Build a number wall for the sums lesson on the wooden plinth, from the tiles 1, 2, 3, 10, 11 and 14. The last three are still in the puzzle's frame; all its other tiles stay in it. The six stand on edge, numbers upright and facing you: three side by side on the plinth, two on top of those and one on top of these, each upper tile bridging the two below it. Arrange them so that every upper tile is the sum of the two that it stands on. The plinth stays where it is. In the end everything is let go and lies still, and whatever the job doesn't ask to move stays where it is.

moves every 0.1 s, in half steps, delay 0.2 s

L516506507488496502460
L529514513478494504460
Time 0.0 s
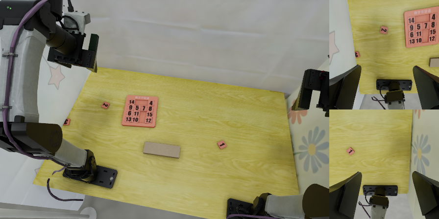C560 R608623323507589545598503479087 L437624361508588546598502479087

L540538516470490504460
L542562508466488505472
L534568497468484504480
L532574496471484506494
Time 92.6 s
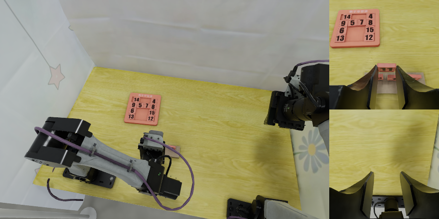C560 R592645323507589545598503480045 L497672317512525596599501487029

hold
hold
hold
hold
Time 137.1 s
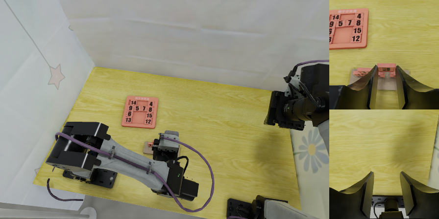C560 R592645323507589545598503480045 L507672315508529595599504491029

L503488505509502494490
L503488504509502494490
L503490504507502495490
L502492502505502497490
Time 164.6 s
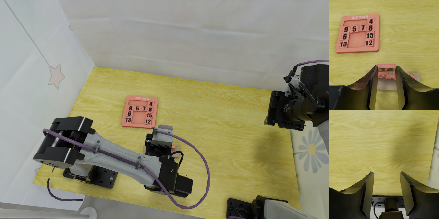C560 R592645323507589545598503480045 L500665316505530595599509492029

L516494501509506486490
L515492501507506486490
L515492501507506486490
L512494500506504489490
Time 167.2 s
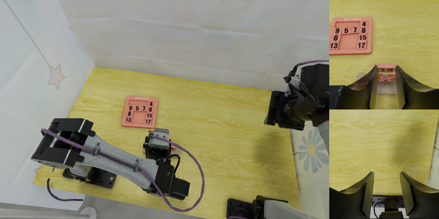C560 R592645323507589545598503480045 L502666316511524596599499489029

L501530496495498507490
L501528496495498507490
L499526496497498507490
L499524496498500509490
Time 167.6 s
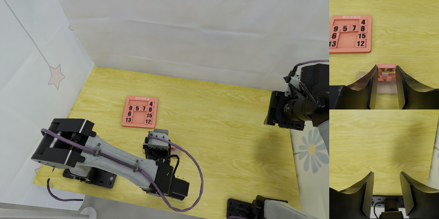C560 R592645323507589545598503480045 L502668316511525596599497490029

L499524496498498509490
L499522496498498509490
L499518496497500507490
L499508496
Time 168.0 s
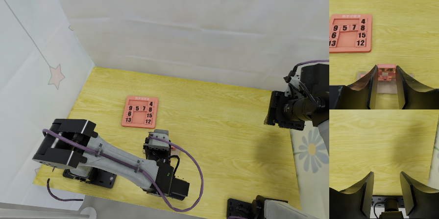C560 R592645323507589545598503480045 L502669316510525596599499490029

hold
hold
hold
hold
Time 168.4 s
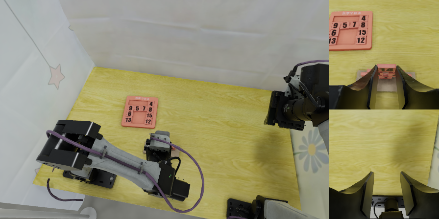C560 R592645323507589545598503480045 L502671316510526596600500490029

L500498500500500500521
L500498502500500502521
L500498502500500502515
hold
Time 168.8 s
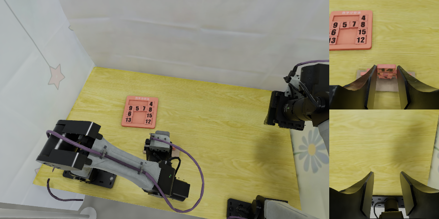C560 R592645323507589545598503480045 L502671316510527596600500490040

hold
hold
L500492500499500496500
L500484500498500490500
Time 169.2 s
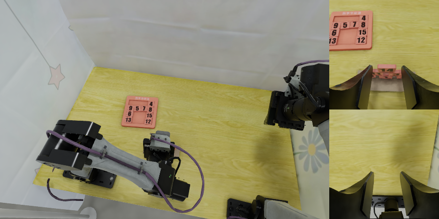C560 R592645323507589545598503480045 L502671316510527596599501490048

L500476500497500486500
L500470500497500484500
L500466502496500482500
L500468500496500482500
L498466500496500482500
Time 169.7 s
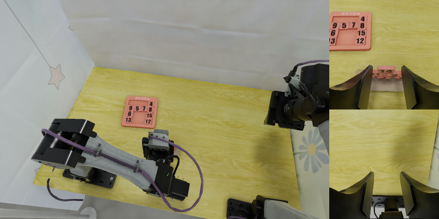C560 R592645323507589545598503480045 L502668316511527596599496490048

L496466501496500482500
L488454513491494484500
L480444524486490482500
L468444543480484494500
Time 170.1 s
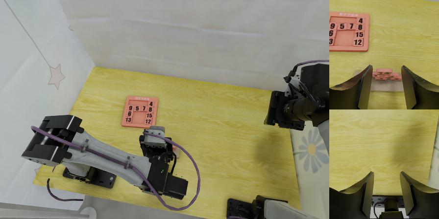C560 R592645323507589545598503480045 L502664316513528595599488490048

L459444561474478503500
L469460549477484507500
L464466546474488513512
L456472547469490518512
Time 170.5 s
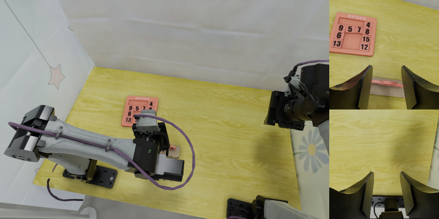C560 R592645323507589545598503480045 L497656323505536593599484501048

L465474542474490513507
L463468540470494512500
L457470539466498513500
L458470537469498510500
